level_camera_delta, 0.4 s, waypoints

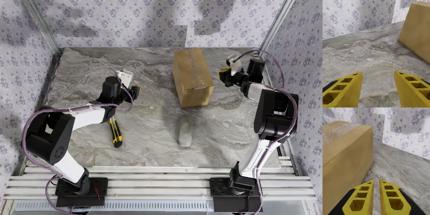R 285 794 658, -49 44 75, 84 0 55, 7. L -138 795 581, 32 47 82, 93 0 -36, 52. Camera 923, 0 86 51, 100 0 0

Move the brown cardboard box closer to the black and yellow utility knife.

R472499520500480502493 L599493521502529499462
